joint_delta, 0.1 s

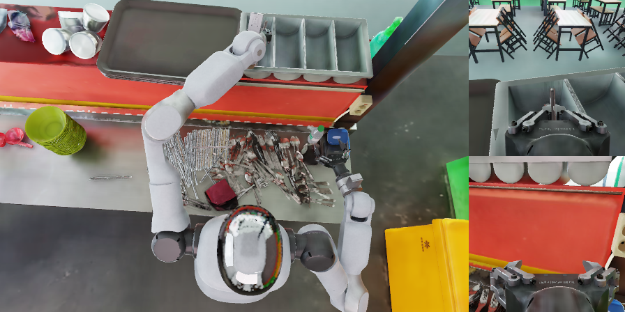R joints -104 57 71 134 41 -33 -23, 425 -339 280, 93 26 -25, 28 -96 3, 102. L joints 129 81 -95 -54 -145 32 -34, 803 -45 481, 79 -22 -57, -23 -97 5, 8. Camera 15 37 1315, 30 1 -95, 5 -100 1

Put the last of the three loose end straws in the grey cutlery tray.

L503500502498500499499492
